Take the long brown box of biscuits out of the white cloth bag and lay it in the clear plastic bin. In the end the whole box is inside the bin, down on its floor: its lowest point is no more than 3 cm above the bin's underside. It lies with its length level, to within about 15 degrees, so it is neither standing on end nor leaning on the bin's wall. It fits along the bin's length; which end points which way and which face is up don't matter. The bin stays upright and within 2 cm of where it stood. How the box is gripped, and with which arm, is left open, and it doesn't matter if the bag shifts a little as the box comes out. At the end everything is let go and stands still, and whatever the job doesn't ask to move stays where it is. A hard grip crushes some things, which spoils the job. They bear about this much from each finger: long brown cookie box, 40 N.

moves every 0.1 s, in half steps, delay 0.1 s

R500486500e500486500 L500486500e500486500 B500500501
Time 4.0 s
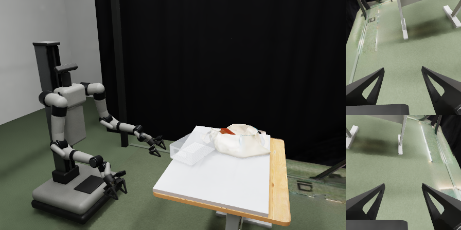C519 R426733566563565458462479410089e322679622 L480733693572567480458519411089e369679732

R498470496e499472498 L502470499e500472500
R498458496e499460498 L502458499e500460500
R498456496e500456500 L502456499e500456500
R499456498e500454500 L500454500e500456500
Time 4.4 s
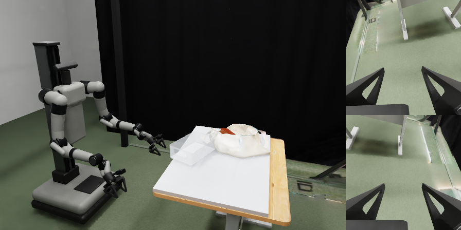C519 R426729566563565458462479410089e322675622 L480728693572567480458519411089e369675732

R498456496e499454498 L501452497e500456500
R498454496e499454498 L499454498e500456500
R500454496e500456500 L500456500e500456500
R501454497e500456500 L501456502e500456500
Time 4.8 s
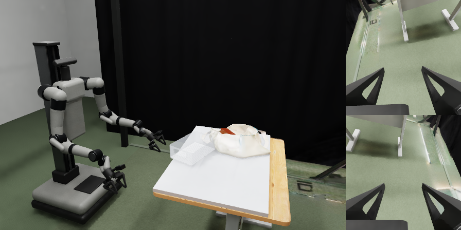C519 R426722566563565458462479410089e322668622 L480721693572567480458519411089e369668732

R498452496e499454498 L500456500e500456500
R498454496e499454498 L500456500e500456500
R498454496e500454500 L500454500e500456500
R499454498e500454500 L500454500e500456500
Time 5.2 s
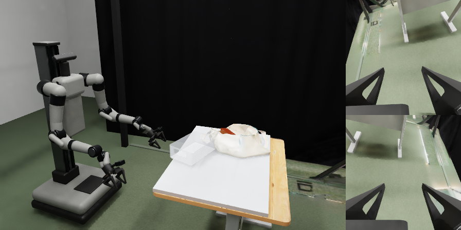C519 R426715566563565458462479410089e322661622 L480714693572567480458519411089e369661732

R498454496e500454500 L500456500e500456500
R498456496e499454498 L500456500e500456500
R498456496e499456498 L500456500e500456500
R501454497e500456500 L499456498e500456500
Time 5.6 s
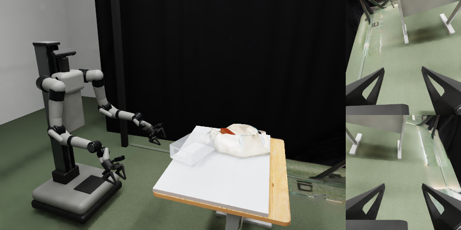C519 R426708566563565458462479410089e322654622 L480707693572567480458519411089e369654732

R501454497e500454500 L499456498e500456500
R498454496e499454498 L500456500e500456500
R498452496e499454498 L500454500e500456500
R499454498e500454500 L500454500e500456500
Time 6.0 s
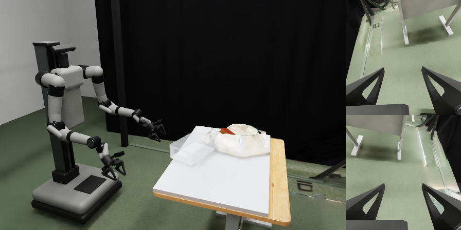C519 R426701566563565458462479410089e322647622 L480700693572567480458519411089e369647732

R501454497e500454500 L501456502e500456500
R499454498e500454500 L500456500e500456500
R498454496e499454498 L500456500e500456500
R498454496e499454498 L500454500e500456500
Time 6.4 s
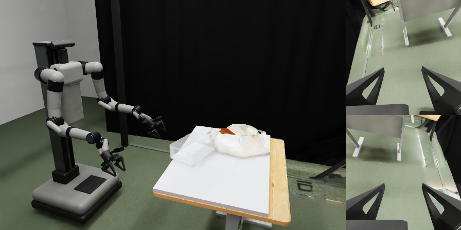C519 R426694566563565458462479410089e322640622 L480693693572567480458519411089e369640732

R499454498e502454499 L500456500e500456500
R501454497e502454499 L500456500e500456500
R499456498e500456500 L500456500e500456500
R499454498e500456500 L500456500e500456500
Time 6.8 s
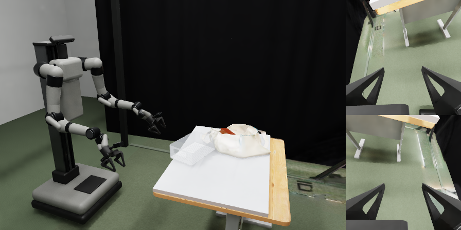C519 R426687566563565458462479410089e322633622 L480686693572567480458519411089e369633732

R498454496e499454498 L500456500e500456500
R498456496e499454498 L500456500e500456500
R498454496e500454500 L500456500e500456500
R501454497e500454500 L500454500e500456500
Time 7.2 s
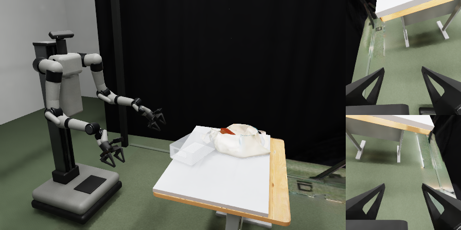C519 R426680566563565458462479410089e322626622 L480679693572567480458519411089e369626732

R500454496e500454500 L500454500e500456500
R498454496e499456498 L500456500e500456500
R498454496e499456498 L500456500e500456500
R498454496e499454498 L498456501e500456500
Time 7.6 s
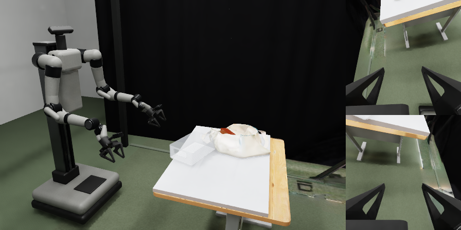C519 R426673566563565458462479410089e322619622 L480672693572567480458519411089e369619732

R499454498e500454500 L500456500e500454500
R501454497e500454500 L500456500e500454500
R501454497e500456500 L500456500e500456500
R500454496e499456498 L500454500e500456500
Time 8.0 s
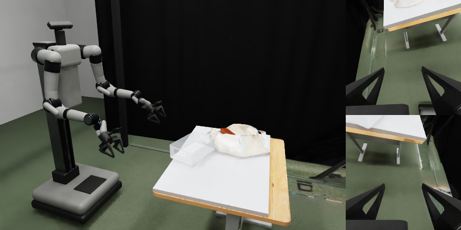C519 R426665566563565458462479410089e322612622 L480665693572567480458519411089e369612732

R498454494e499456498 L500456500e500456500
R498454496e499454498 L500456500e500456500
R498454496e499454498 L500456500e500454500
R499454498e500454500 L500456500e500456500
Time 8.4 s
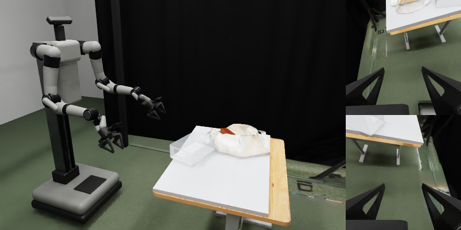C519 R426659566563565458462479410089e322605622 L480658693572567480458519411089e369605732

R501452497e500456500 L500454500e500456500
R501452497e500456500 L500454500e500456500
R498454496e499454498 L500456500e500456500
R498454496e499454498 L500456500e500454500
